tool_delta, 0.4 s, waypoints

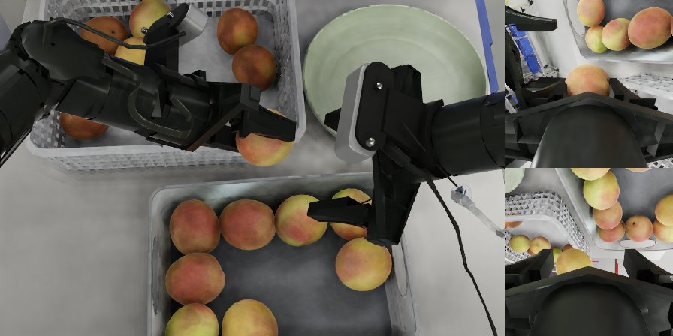R 63 573 306, -67 71 22, -20 11 -97, 79. L -3 581 343, 79 61 7, -61 76 23, 50. Camera 726, -2 88 47, 100 2 0

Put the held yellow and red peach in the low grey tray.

R472486495495477501501 L500492495510491485496
